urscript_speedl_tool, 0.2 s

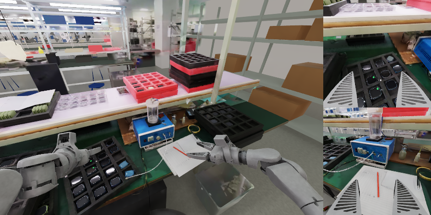R 183 574 516, -67 46 59, 66 0 75, 99. L -367 507 435, -22 64 73, 96 0 30, 119. Base. Camera 671, 0 51 86, 100 0 0

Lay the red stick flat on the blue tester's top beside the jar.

speedl(in_tool([-0.046, -0.006, 0.113, 0.07, 0.00, 0.02]), a=5) # right
rq_move(132) # right
speedl(in_tool([0.000, 0.000, 0.000, 0.00, 0.00, 0.00]), a=5) # left
rq_move(2) # left
set_base([0.000, 0.000, 0.00])
